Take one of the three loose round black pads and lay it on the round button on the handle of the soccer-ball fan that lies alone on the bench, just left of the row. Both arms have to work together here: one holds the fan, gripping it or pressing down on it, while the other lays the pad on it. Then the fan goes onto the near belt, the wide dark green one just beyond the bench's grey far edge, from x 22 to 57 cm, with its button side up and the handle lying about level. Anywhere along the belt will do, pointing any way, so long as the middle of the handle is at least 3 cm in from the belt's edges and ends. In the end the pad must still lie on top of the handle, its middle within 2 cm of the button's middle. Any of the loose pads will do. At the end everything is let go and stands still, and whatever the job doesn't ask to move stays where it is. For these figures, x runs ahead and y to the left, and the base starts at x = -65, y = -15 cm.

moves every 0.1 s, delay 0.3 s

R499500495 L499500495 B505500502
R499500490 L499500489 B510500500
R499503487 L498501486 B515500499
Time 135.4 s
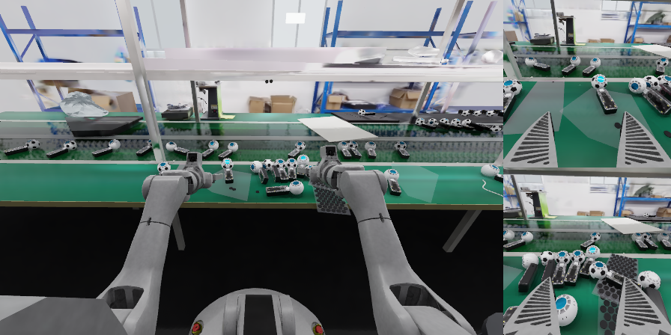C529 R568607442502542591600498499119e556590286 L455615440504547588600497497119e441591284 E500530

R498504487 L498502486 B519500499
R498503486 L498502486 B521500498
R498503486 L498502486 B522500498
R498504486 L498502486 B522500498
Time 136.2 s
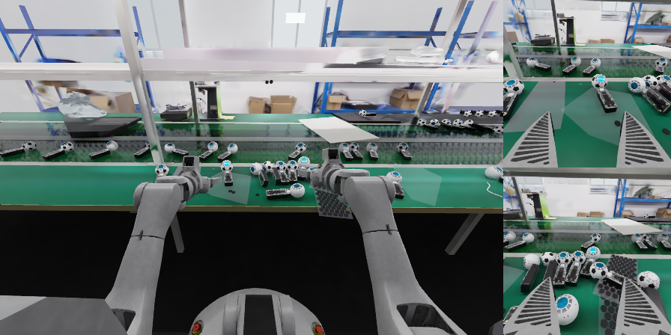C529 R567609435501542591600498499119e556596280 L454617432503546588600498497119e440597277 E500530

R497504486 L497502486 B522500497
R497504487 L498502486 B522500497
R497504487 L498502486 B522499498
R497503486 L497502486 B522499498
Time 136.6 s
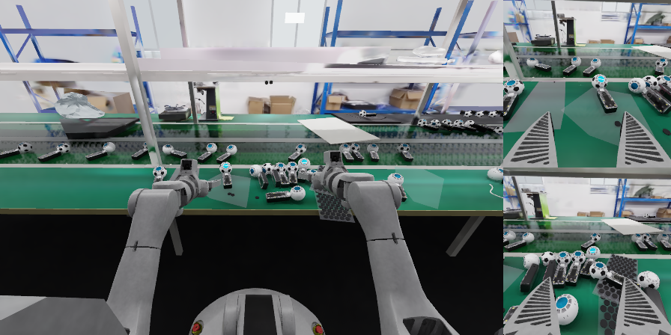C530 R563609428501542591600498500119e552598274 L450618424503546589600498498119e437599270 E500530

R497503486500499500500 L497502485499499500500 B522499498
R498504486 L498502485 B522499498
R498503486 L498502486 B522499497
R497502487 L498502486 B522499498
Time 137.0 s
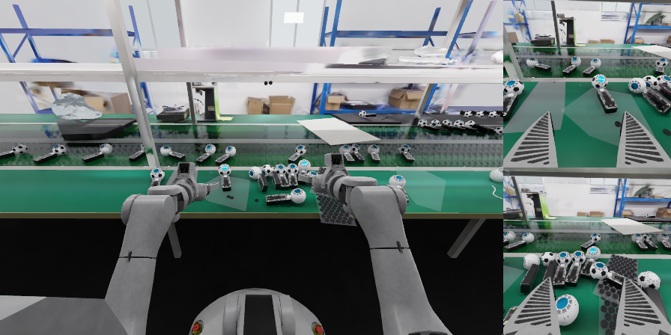C528 R562604426502542591600498498119e549594273 L449613424504547588600498496119e433595271 E500530

R497503486 L498502486 B522499498
R497504486 L498502486 B522499498
R497504486 L497502486 B522499498
R497503486 L498502485500499500500 B522499497
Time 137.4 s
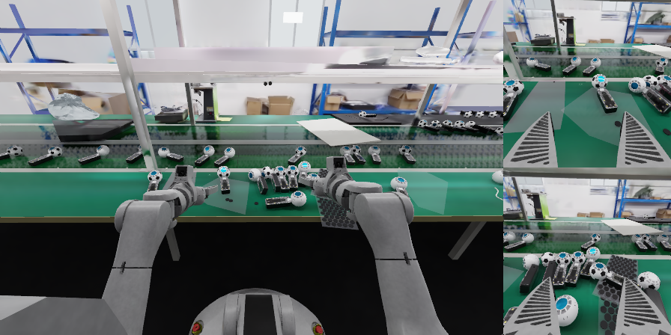C530 R562609417500541591600498500119e552600264 L449617412502547588600498498119e436601260 E500530

R497503486499499500500 L499501485 B522499497
R498503486 L499501486 B522499498
R498504486 L499501486 B522498498
R497504486 L498502486 B522498498
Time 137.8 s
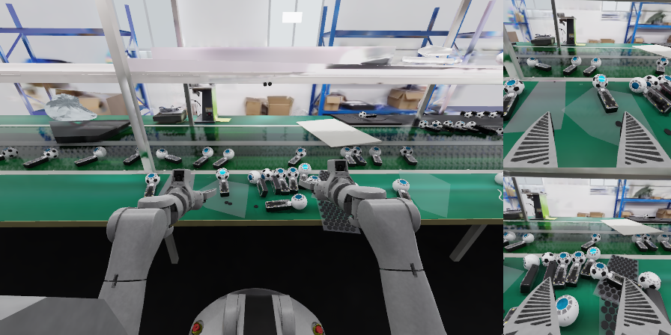C529 R564608417499541591600498502119e556601264 L451617411501547588600498500119e440601259 E500530

R497504486 L498502486 B522498498
R497503486 L498502485499499500500 B522498498
R497503486 L499502485 B522499498
R498503486 L498502486 B522499497
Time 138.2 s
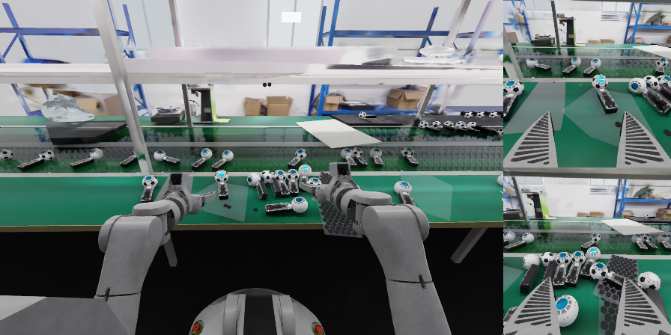C529 R558610411500541591600498501119e549603259 L445618406502546589600498499119e433603254 E500530

R498504486499499500500 L498502486 B522499497
R498504486 L498501486 B522499497
R498503486 L498501486 B522498498
R498503486 L498502485500499500500 B522498498
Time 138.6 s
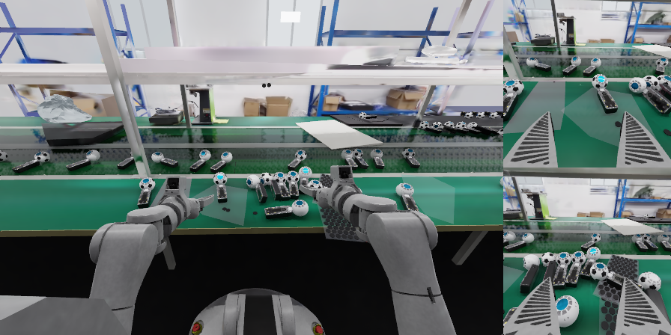C529 R563608405501542591600498500119e553601254 L451616401503547588600498498119e437601250 E500530

R498503486 L498502485 B522498498
R498503486 L497501486 B522498498
R497503486 L497500487 B522499498
R497504486 L497500487 B522499498
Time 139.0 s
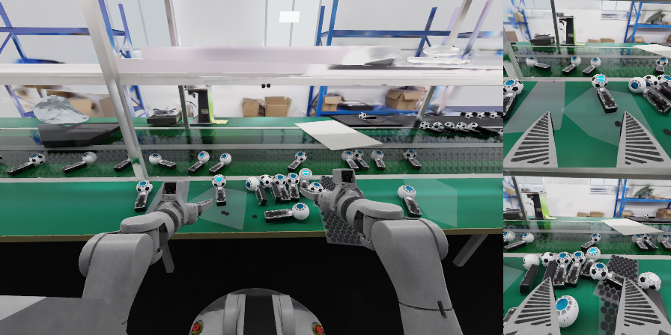C530 R563609401499542591600498502119e555602249 L450618394501547588600498500119e439602242 E500530

R498504486499499500500 L498499487 B522499498
R499503486 L499499486500499499500 B522499498
R499502486 L499500486 B522498498
R499503486 L498500487 B522498497
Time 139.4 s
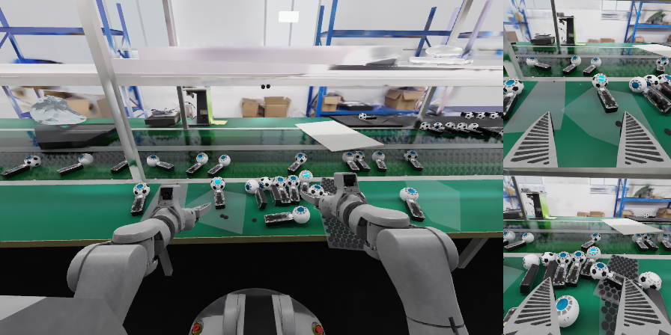C529 R561607398499542591600498502119e554600246 L448615391501547588600498500119e438599239 E500530

R499503486 L497500487 B522498497
R499502487 L498499487 B522498497
R499501487 L499500486 B522499498
R499501487500499500500 L500500486500499500500 B522499498
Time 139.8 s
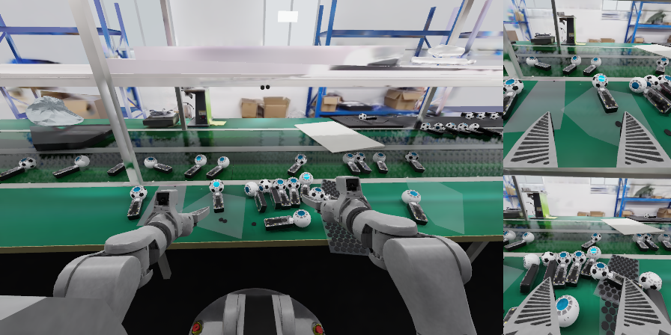C529 R562605387498542591600498503119e555598235 L449613380500547588600497501119e440596227 E500530

R498501487 L500500486 B522499498
R499501487 L499499487 B522499498
R499501487 L498499487 B522498498
R499500487 L498500487 B522498498
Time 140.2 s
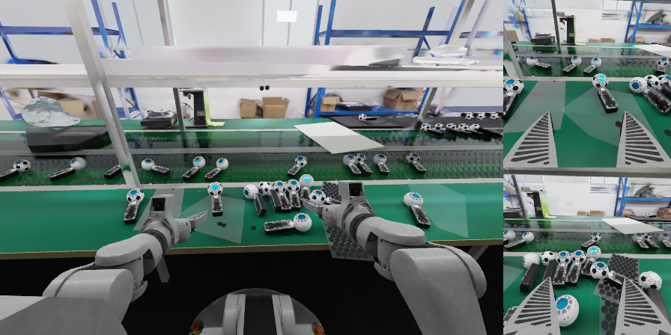C529 R559606381498542591600498503119e553598229 L447614373500547588600497501119e437595220 E500530

R499500487 L498500486 B522498497
R499500487 L498500486 B522498498
R499501487 L499500486 B522499498
R498501487 L499500486 B522499498
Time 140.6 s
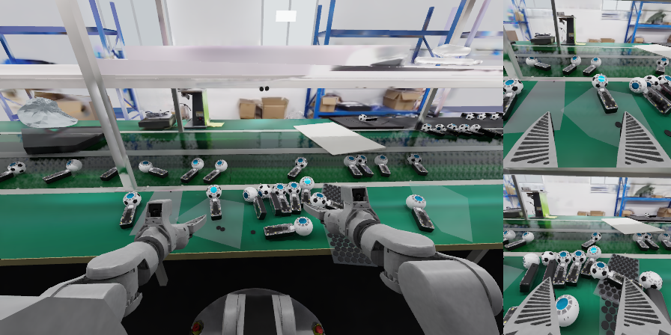C530 R562608377497542591600498504119e556599224 L449616369500547588600497502119e440595215 E500530

R498500487500499500500 L499500486500499500500 B522499498
R499500487 L499500487 B522499497
R500500487 L499499487 B522498497
R500500487 L498499486 B522498498
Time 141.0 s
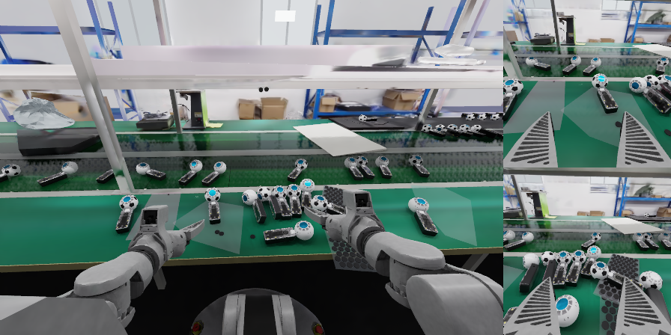C529 R556609375498542591600498503119e549599221 L443618367500547588600498501119e434594212 E500530

R500500487 L498500486 B522498498
R500501487 L499500486 B522498498
R500501487 L499500486 B522499497
R500500487500499500500 L499500487500499500500 B522499498
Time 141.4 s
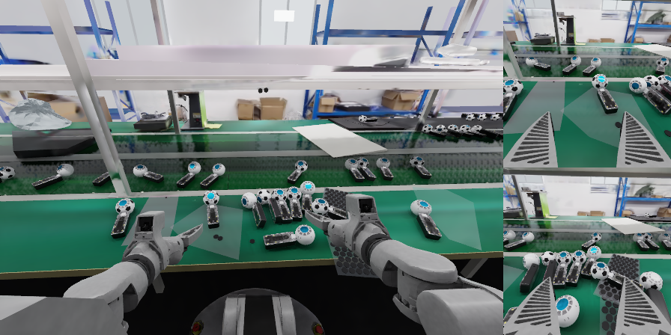C530 R559611370496542591600498505119e556599215 L447620360498547588600498503119e440592204 E500530

R500500492 L499500492 B517499498
R500500497 L499499497 B512499499
B507498499
hold
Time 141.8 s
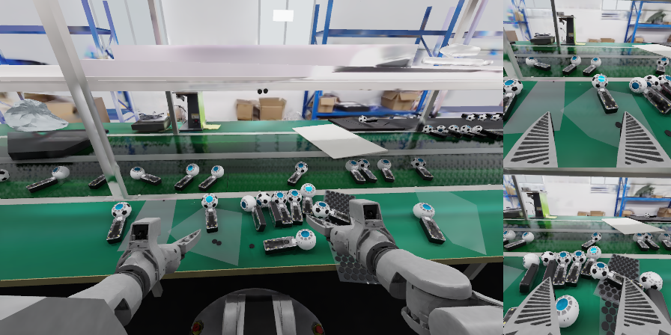C529 R558608367496542590600498505119e554593211 L445616358498548588600497503119e438586200 E500530

hold
hold
hold
hold
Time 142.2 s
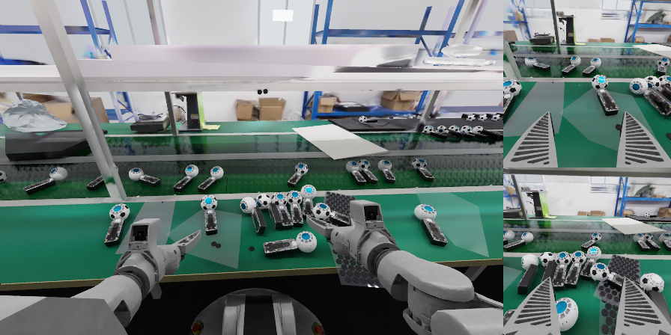C529 R559610366495542590600498506119e556595211 L446618356498547588600498504119e440587199 E500530

hold
R495500500500498500460 L500500501500500500460
R490500500499496499460 L500501501500499500460
R472501500498489498460 L499503505499498500474
R454501500497482498462 L498505509499498500500
R443502500496477497472 L498507514498497500500
R439503500496475497495 L499508516498495500500
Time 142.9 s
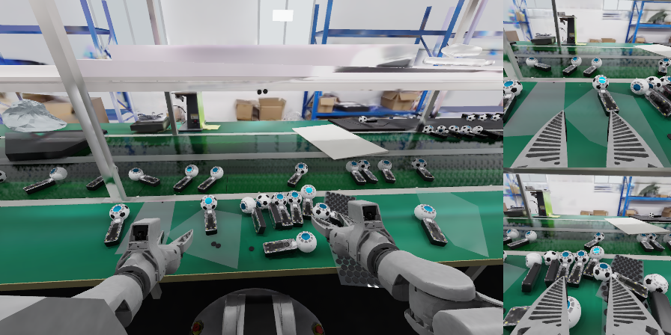C529 R553610366489544589599497514065e560596213 L446618357496548588600498506074e441588201 E500530

R439506501496475496500 L499507518498495500500
R441508501496475496500 L498507518498496500500
R443510502496475496500 L498507518498496500500
R444512503496475495500 L499507518498495500500
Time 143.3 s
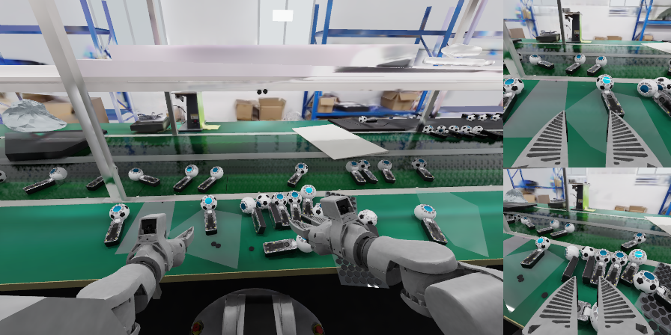C529 R528612364460550577588497547036e572600227 L445621363491550586599498511072e444593209 E500530

R446516505497475495500 L499507518498495500500
R449518506497476496500 L499507518498496500500e505510528
R451521508498476496500 L499507516498496500500e502508525
R453523509498476496500 L501506515498497500500
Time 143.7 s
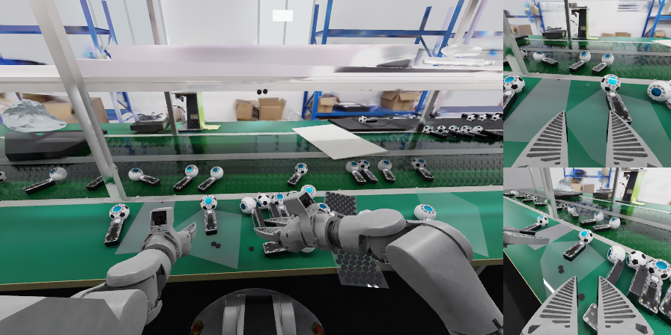C529 R502619362437557553564499577036e583600250 L444623370485552584598499518072e448598219 E500530

R465523512500486497500 L501505512
R475521515501496499500 L501504509
R484515508 L500503505
R493507506 L500502503
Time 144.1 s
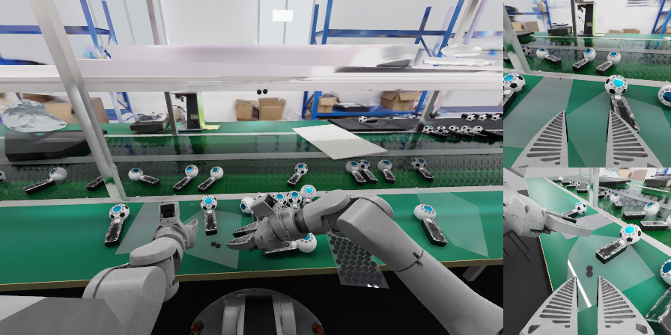C529 R482631362427562529537501593036e585596268 L444626375481554582597500523072e450600227 E500530

R498503505 Le493500501
R499501504 Le493500500
R500500504 L498501500
R500499503
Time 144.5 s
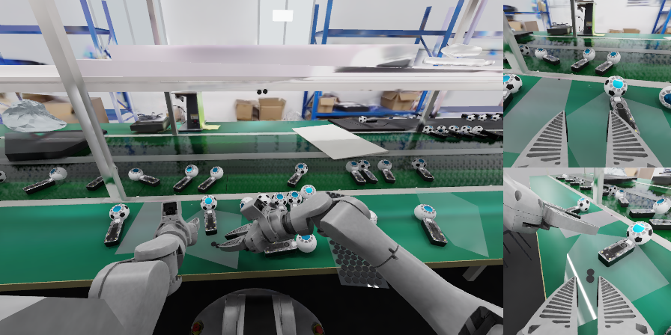C529 R478635363427562528537501593036e583596271 L444626377481554582597499523072e450601229 E500530

R500499503
R500500503
R500500502
hold
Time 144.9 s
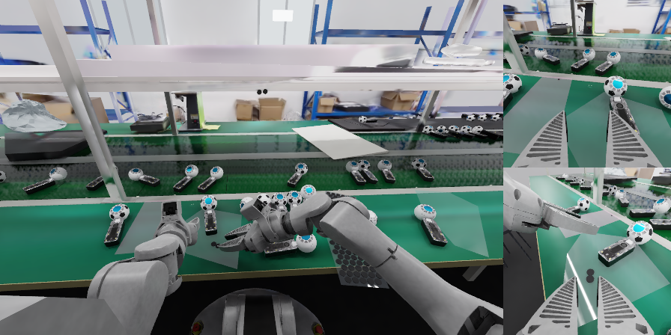C529 R478635364427562528537501593036e582596271 L444626377481554582597500523072e449601229 E500530

hold
hold
hold
R496503504
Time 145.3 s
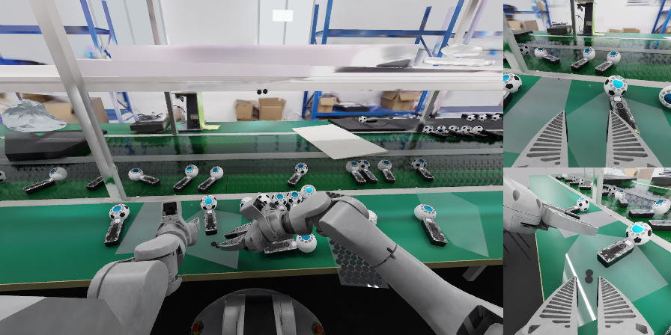C529 R478635364427562529537500593036e582596272 L444626377481554582597500523072e449601229 E500530

R492506507
R488506508
R486507507
R487507505
R489506504
R493504503
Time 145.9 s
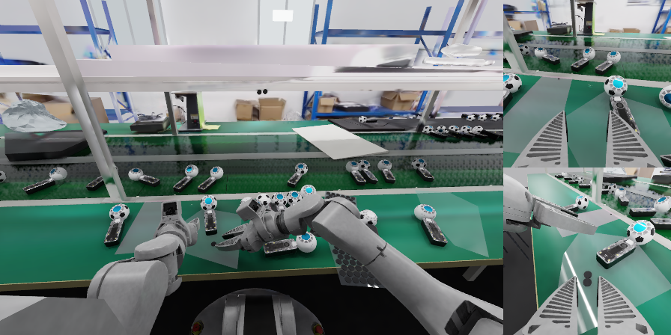C529 R474639367427562529537501593036e579596273 L444626377481554582597500523072e449601229 E500530

R497503502
R500503501
R500503500
R501504499
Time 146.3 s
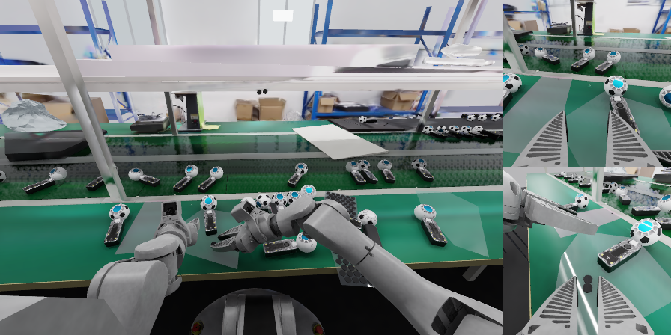C529 R471641368427562529537501593036e577597274 L444626377481554582597500523072e449601229 E500530

R502504498
R503505497
R503506497
R502505497
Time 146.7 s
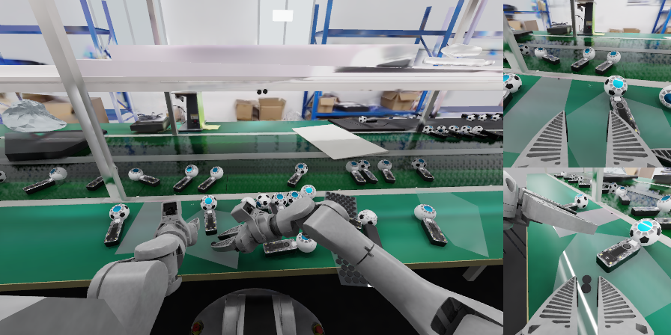C529 R471641368427562529537500593036e577597274 L444626377481554582597500523072e449601229 E500530

R502505497
R502505497
R502505497
R502505497
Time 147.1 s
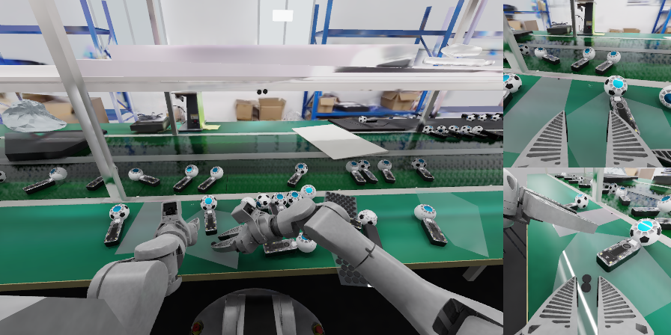C529 R471642368427561529537499593036e577597274 L444626377481554582597500523072e449601229 E500530

R502505497
R502505497
R502505497
R503505496
R503505494
R503505494
R503505495
R503505496499500499473
R503505496499500499473
R503505497499500500489
R502505497
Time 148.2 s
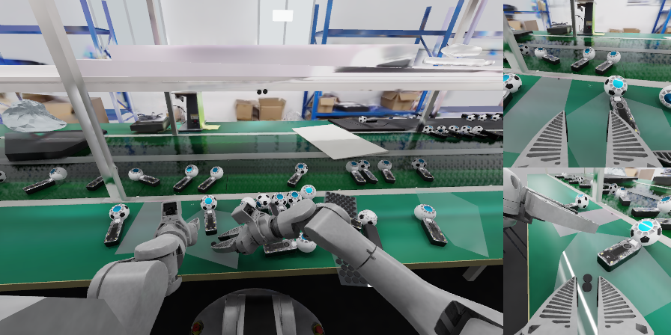C529 R471642367427561529537499593020e577597273 L444626377481554582597500523072e449601229 E500530

R502504497
R502504498
R502504498
R502504497
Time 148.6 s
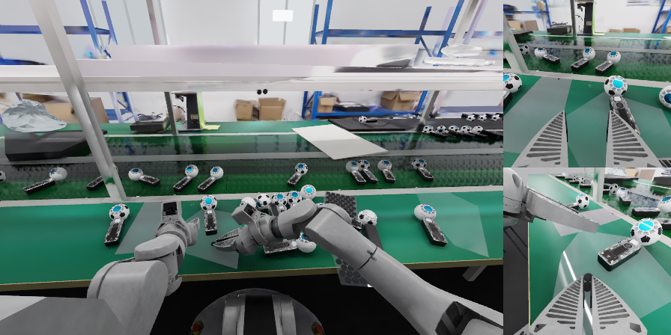C529 R472642367427561529536499593012e578597273 L444626377481554582597500523072e449601229 E500530

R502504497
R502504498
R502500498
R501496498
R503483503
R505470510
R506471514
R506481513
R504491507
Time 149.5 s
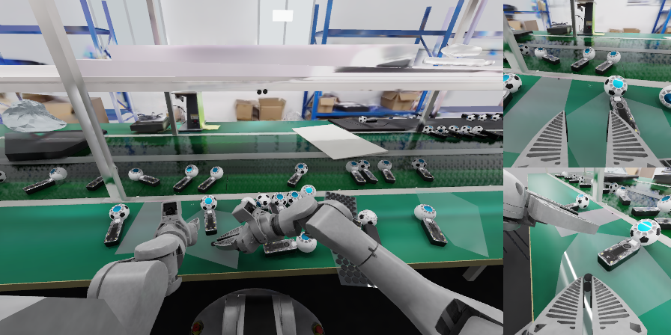C529 R473637368427562529537500593012e578596275 L444626377481554582597500523072e449601229 E500530

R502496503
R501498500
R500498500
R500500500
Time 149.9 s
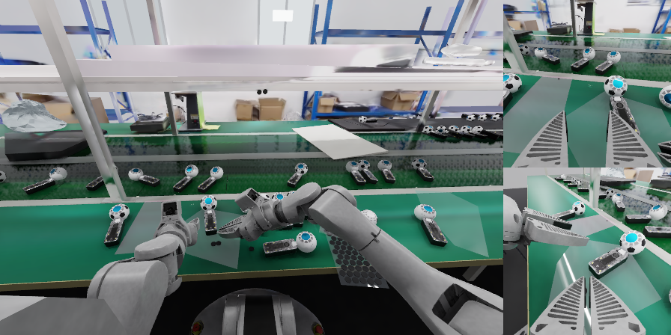C529 R474633372427562529537500593007e578595279 L444626377481554582597500523072e449601229 E500530

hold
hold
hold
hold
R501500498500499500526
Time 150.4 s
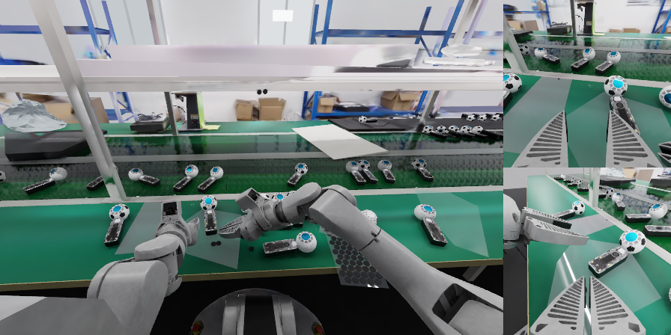C529 R475633372427562529537500593007e578594279 L444626377481554582597500523072e449601229 E500530

R502501497500498500526
R506504495501495500514
R509506492501493500500
R508507493500495500500
R505505496
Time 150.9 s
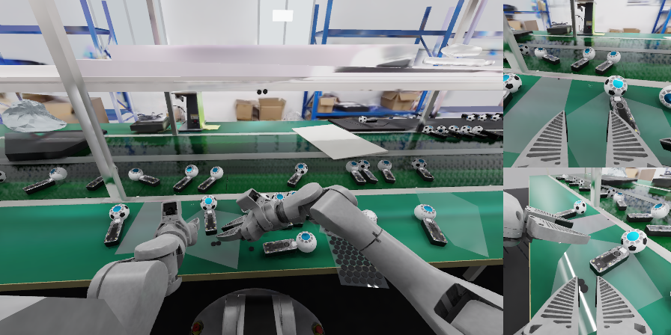C529 R476633370426562526533500594031e580594279 L444626377481554582597500523072e449601229 E500530

R502502497
R500501497
R499501497
R499501498
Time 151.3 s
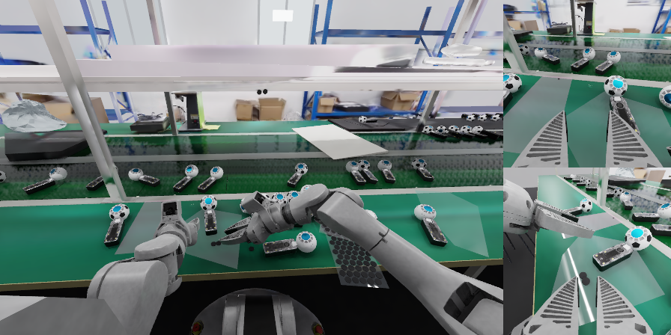C529 R478635369425562523530500596032e583593278 L444626377481554582597500523072e449601229 E500530

R499501498
R499501498
R500501498
R500501498
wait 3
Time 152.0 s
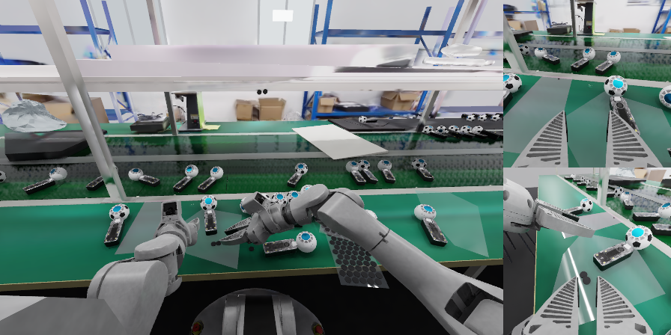C529 R478635368425562523529500596032e583593278 L444626377481554582597500523072e449601229 E500530

R496503500500499499500
R492505500
R488506505
R487508508
R488507508
R490505507
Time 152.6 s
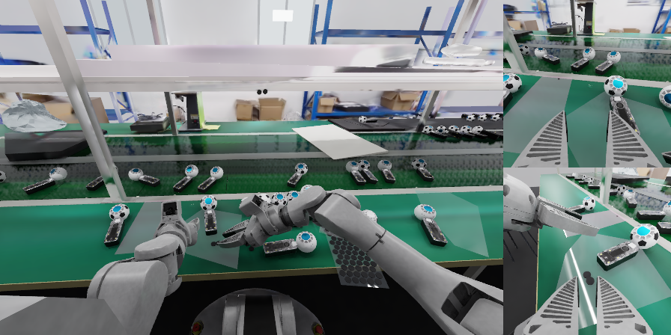C529 R475638367425562521528501596032e581594279 L444626377481554582597500523072e449601229 E500530

R494504506
R497504505
R500503504
R501503504
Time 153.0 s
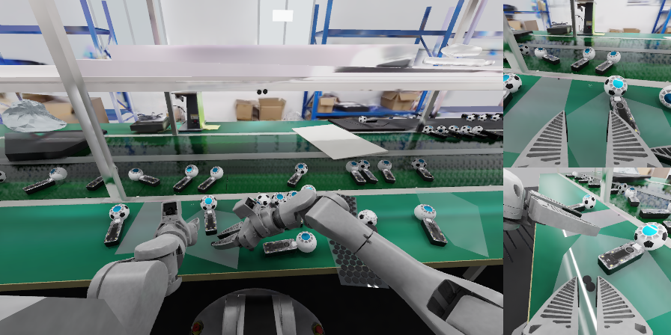C529 R471641369425562521528501596032e578594280 L444626377481554582597500523072e449601229 E500530

R503503503
R503504502
R503505502
R503506502
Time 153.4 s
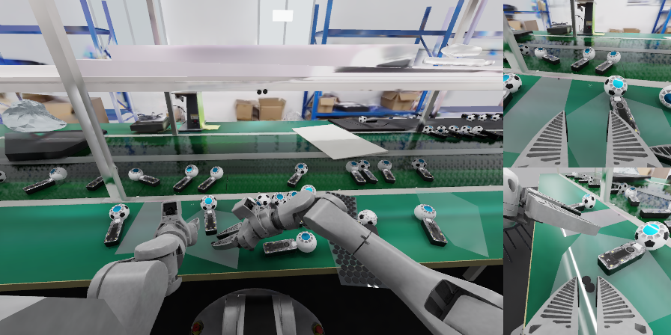C529 R471641369425562522528501596032e578594280 L444626377481554582597500523072e449601229 E500530

R503505501
R503504501
R503504501
R503504501
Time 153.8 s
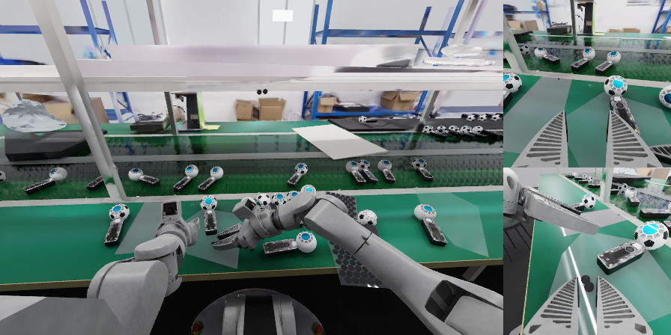C529 R471642369424561522528500596032e578594280 L444626377481554582597500523072e449601229 E500530

R503504501
R503504501
R503504501
R503504501
R503504503
R504504504
R504504504500501499477
R504504504500501499477
R504504503500501499490
R504503503
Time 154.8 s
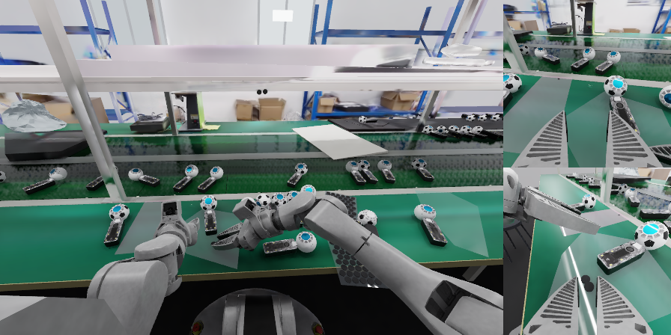C529 R471642369424561522528500596020e578594279 L444626377481554582597500523072e449601229 E500530

R504503503
R504503503
R504503503500501499505
R504503503
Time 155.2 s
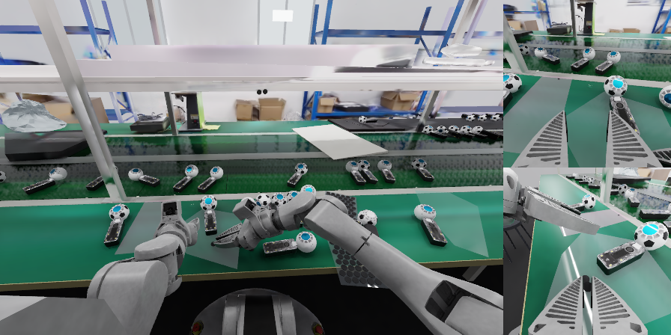C529 R471642370424561522528500596013e578594280 L444626377481554582597500523072e449601229 E500530

R504503503
R504503503
R504503503
R504503503
R504503503
R504503503
R504503503
R504503503
R504501503
R504500503
R504492505
R503484506
R504475511
R507472515
R507479515
R505488512
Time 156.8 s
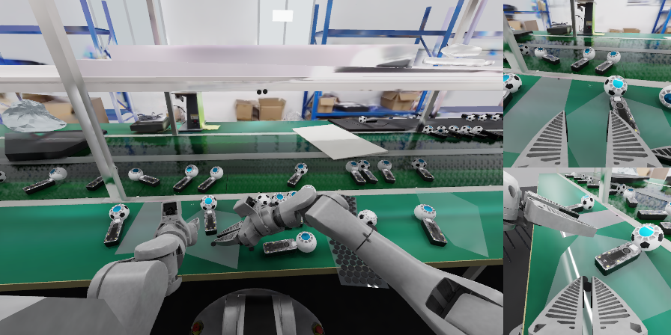C529 R472637371425562522528500596013e578593281 L444626377481554582597500523072e449601229 E500530

R503494507
R502496505
R501497503
R501497503
